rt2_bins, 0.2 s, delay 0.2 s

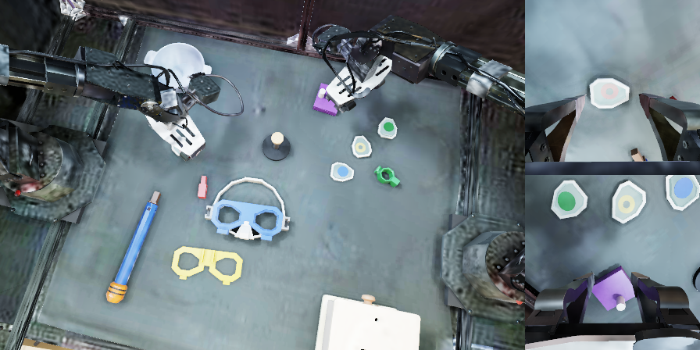R 277 -128 74, 0 0 -100, -76 65 0, 43. L 121 212 36, 2 -4 -100, -55 -83 2, 60. Camera -101 -10 727, 26 5 -96, 21 -98 1

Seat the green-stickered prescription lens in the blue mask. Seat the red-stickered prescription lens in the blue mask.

0 125 106 117 129 127 74 43 128 128 128 128 128 128 0
